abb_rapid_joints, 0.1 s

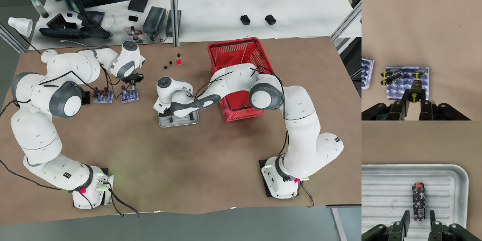R joints 27 56 39 -84 -41 126 -107, 381 72 28, 0 0 -100, -11 99 0, 35. L joints -29 24 1 -113 16 134 -48, 558 297 116, 6 19 -98, 18 -97 -17, 20. Camera -175 15 1166, 41 -1 -91, -5 -100 -1
T_ROB_R: MoveAbsJ [27.3,56.4,38.9,-84.0,-41.0,125.6,-107.1], vmax, fine, tool0;
T_ROB_R: g_MoveTo 35.2;
T_ROB_L: MoveAbsJ [-28.7,23.7,1.2,-113.3,15.9,133.9,-47.6], vmax, fine, tool0;
T_ROB_L: g_MoveTo 20.1;

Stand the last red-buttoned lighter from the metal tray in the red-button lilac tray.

T_ROB_R: MoveAbsJ [26.9,55.8,39.3,-84.9,-40.9,125.6,-107.0], vmax, fine, tool0;
T_ROB_R: g_MoveTo 35.8;
T_ROB_L: MoveAbsJ [-28.9,23.5,1.2,-113.4,16.0,133.7,-47.8], vmax, fine, tool0;
T_ROB_L: g_MoveTo 0.0;
